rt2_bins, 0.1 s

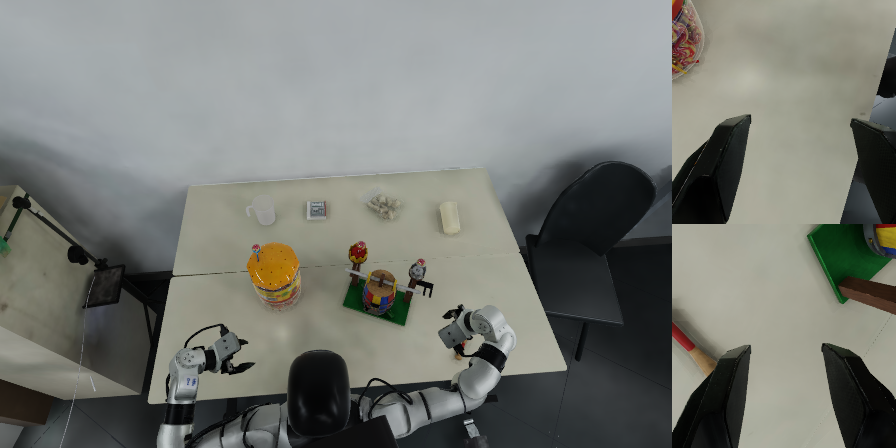R 240 -350 142, 29 27 -92, 79 47 39, 38. L 188 208 135, 28 -72 -64, -93 -38 2, 56. Camera -106 -13 1159, 57 -3 -82, -5 -100 0

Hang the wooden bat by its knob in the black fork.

0 126 123 123 118 130 139 134 128 128 128 128 128 128 80
